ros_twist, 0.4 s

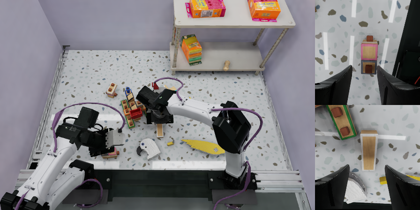R 244 2 73, 34 2 -94, 6 -100 0, 60. L 118 228 85, 10 -46 -88, -99 -12 -5, 44. Camera -170 15 961, 49 0 -87, 0 -100 1

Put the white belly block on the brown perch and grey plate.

right_twist: {linear: {x: 0.002, y: 0.005, z: 0.000}, angular: {x: 0.01, y: -0.01, z: 0.01}}
right_gripper: {position: 0.060}
left_twist: {linear: {x: 0.000, y: -0.002, z: 0.000}, angular: {x: 0.00, y: -0.03, z: -0.01}}
left_gripper: {position: 0.045}
